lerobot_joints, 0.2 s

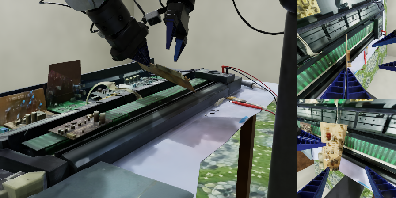R joints -36 -28 17 -80 -69 90 -76, 354 -89 174, -6 58 -82, 13 -81 -58, 77. L joints -43 21 -22 -60 75 79 96, 376 11 154, -10 -69 -72, -29 -67 68, 5. Camera -155 822 314, 53 -81 -26, -84 -54 0
{"right_j1.pos": -35.9, "right_j2.pos": -28.3, "right_j3.pos": 17.2, "right_j4.pos": -80.4, "right_j5.pos": -68.6, "right_j6.pos": 89.6, "right_j7.pos": -76.3, "right_grip.pos": 75, "left_j1.pos": -43.0, "left_j2.pos": 21.3, "left_j3.pos": -21.9, "left_j4.pos": -59.7, "left_j5.pos": 74.9, "left_j6.pos": 79.0, "left_j7.pos": 95.6, "left_grip.pos": 5}

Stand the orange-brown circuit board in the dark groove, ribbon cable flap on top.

{"right_j1.pos": -34.7, "right_j2.pos": -30.3, "right_j3.pos": 17.1, "right_j4.pos": -80.8, "right_j5.pos": -70.7, "right_j6.pos": 88.4, "right_j7.pos": -77.0, "right_grip.pos": 75, "left_j1.pos": -47.6, "left_j2.pos": 21.3, "left_j3.pos": -25.1, "left_j4.pos": -57.2, "left_j5.pos": 72.5, "left_j6.pos": 81.3, "left_j7.pos": 99.7, "left_grip.pos": 0}
